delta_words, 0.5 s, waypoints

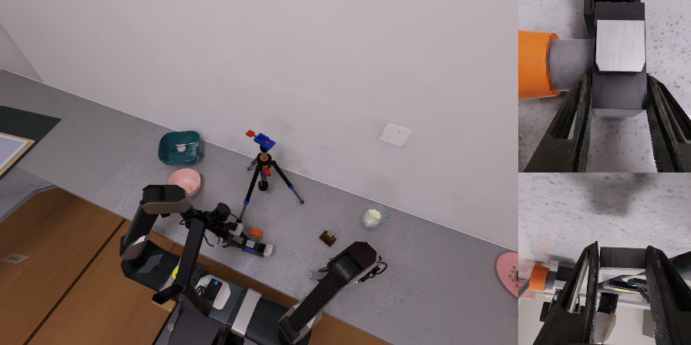R 246 1103 306, -55 82 13, -11 8 -99, 27. L -56 1096 436, 78 57 -27, -33 0 -95, 32. Camera 1152, 0 81 59, 100 0 0

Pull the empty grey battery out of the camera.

R right 20 down 9 near 36 tipnear 4 cw 7 tipleft 4 close 27 L right 0 tipaway 0 close 32
